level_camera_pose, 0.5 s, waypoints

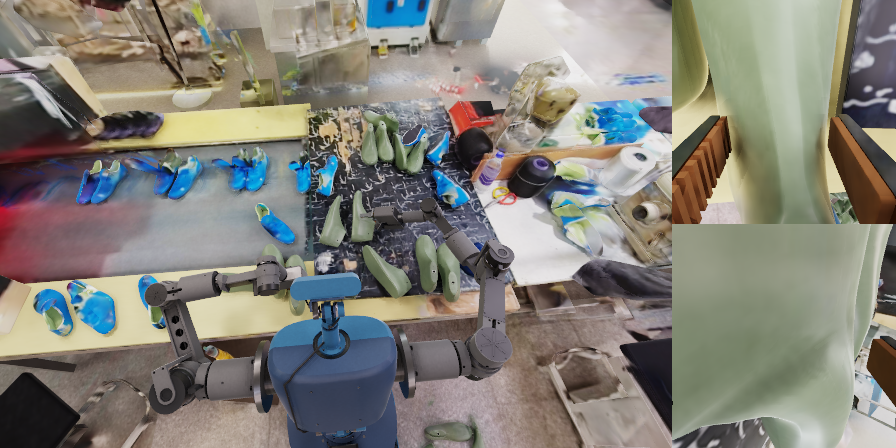R 108 1080 691, -85 47 25, -49 -87 -4, 68. L -183 1048 377, 12 99 10, 98 -13 14, 41. Camera 1138, -2 85 53, 100 3 0
R527770423415547525451413496068 L454762344512599510598487514041

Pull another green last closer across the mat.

R534761417418552525445416493068 L468749350509599513593487534000
